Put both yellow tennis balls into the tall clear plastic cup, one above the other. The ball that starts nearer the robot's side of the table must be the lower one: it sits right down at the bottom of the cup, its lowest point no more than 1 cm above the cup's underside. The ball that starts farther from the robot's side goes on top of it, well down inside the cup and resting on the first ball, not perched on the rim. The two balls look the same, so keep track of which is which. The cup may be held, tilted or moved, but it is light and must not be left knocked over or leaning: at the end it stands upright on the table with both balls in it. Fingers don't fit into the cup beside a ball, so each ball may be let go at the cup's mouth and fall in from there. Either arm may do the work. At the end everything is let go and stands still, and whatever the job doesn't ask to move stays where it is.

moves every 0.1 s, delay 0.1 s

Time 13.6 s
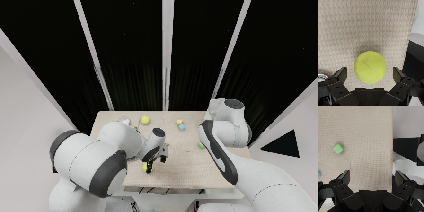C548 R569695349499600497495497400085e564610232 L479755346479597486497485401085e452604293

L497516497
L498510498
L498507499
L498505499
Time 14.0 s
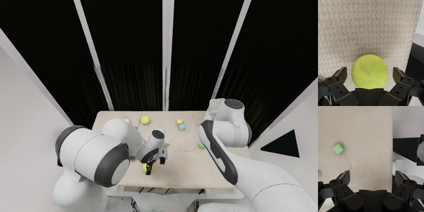C548 R569695349499600497495497400085e564610232 L479759346479597485497485401085e452605298

L498505499
L498505499
L498505499
L498505499499499500460
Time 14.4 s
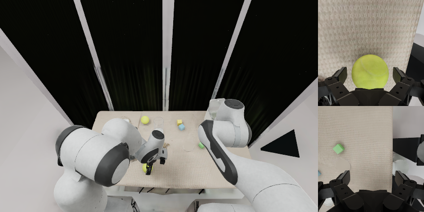C548 R569695349499600497495497400085e564610232 L479760346479597486497485401085e452605298

L498504499499499500460
L500502499500499500460
L501501500500500500471
L501500500500500500476
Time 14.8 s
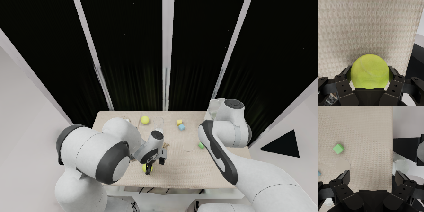C548 R569695349499600497495497400085e564610232 L478761345480597485498484401064e452606299

L501500500500500500476
L503488502500500500476
L506476504
L511456512501500498490
L514437519502501497490
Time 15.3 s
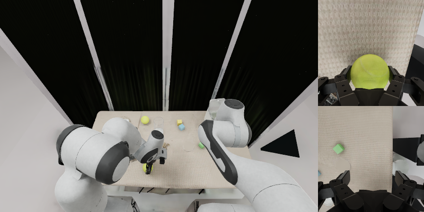C548 R569695349499600497495497400085e564610232 L479760346480597485499484401064e452605298

L516425533504502496490
L516422541505503496490
L517429548504503495490
L517439552503503494490
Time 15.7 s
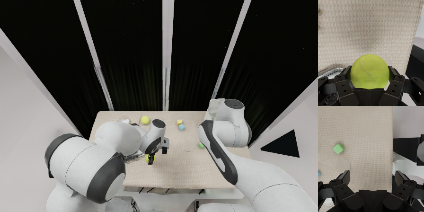C548 R569695349499600497495497400085e564610232 L483743357483598489499489401064e451603288

L515454550501502494490
L513465547499502494490
L513473543498502494490
L512483530497502495490
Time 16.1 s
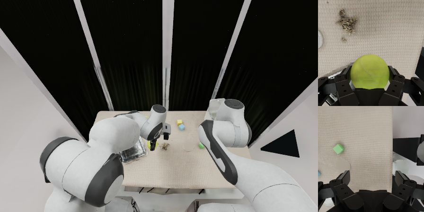C548 R569695349499600497495497400085e564610232 L486730373487599496498495400064e450602287

L513486530497502495490
L514486533497503495490
L514482539498503495490
L512484532498503496490
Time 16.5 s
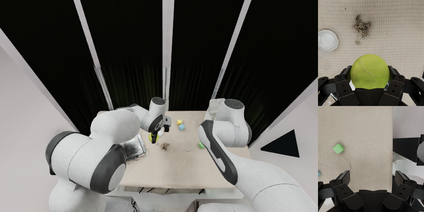C548 R569695349499600497495497400085e564610232 L488727383490599497498497400064e450604293

L511483534498503496490
L511483536499504496490
L512481541499504496490
L511483532499504497490
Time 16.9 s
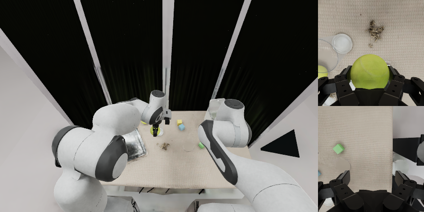C548 R569695349499600497495497400085e564610232 L491724394494600498499498400064e450606300

L511483534499504497490
L511483534499504497490
L510482534499505497490
L510482532499505498490
